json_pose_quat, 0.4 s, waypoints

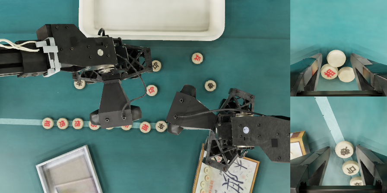R -25 -151 16, 0 -1 -100, 94 -35 0, 32. L 93 70 12, 1 -1 -100, -14 99 -1, 36. Camera -10 2 863, 5 1 -100, 2 -100 -1
{"right": {"position": [-0.025, -0.151, 0.016], "rotation": [0.004, 0.820, 0.572, -0.002], "gripper": 0.032}, "left": {"position": [0.093, 0.070, 0.012], "rotation": [0.002, -0.069, 0.998, -0.004], "gripper": 0.036}}

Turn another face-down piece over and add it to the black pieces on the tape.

{"right": {"position": [-0.025, -0.151, 0.018]}, "left": {"rotation": [0.002, -0.068, 0.998, -0.004], "gripper": 0.011}}
